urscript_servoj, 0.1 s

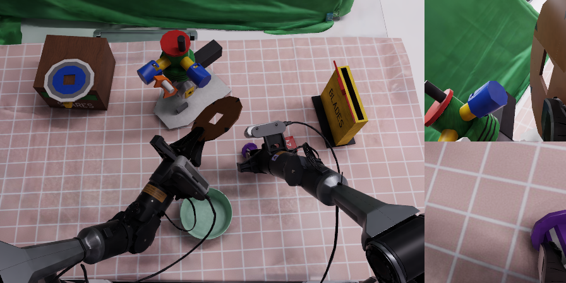R joints 25 96 -43 34 9 -22, 326 -112 36, 44 32 -84, 33 -93 -19, 24. L joints -58 85 -32 -34 -54 66, 300 16 218, 85 -53 -3, -38 -57 -73, 3. Camera 10 -3 912, 37 -1 -93, 1 -100 1
servoj([0.4338, 1.6749, -0.7504, 0.5956, 0.1641, -0.3866]) # right
rq_move(195) # right
servoj([-1.0125, 1.4869, -0.5527, -0.5862, -0.9354, 1.1586]) # left
rq_move(248) # left

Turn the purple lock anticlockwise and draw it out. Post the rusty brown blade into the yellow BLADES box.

servoj([0.4362, 1.6907, -0.7517, 0.6049, 0.1710, -0.3971]) # right
rq_move(255) # right
rq_move(255) # left
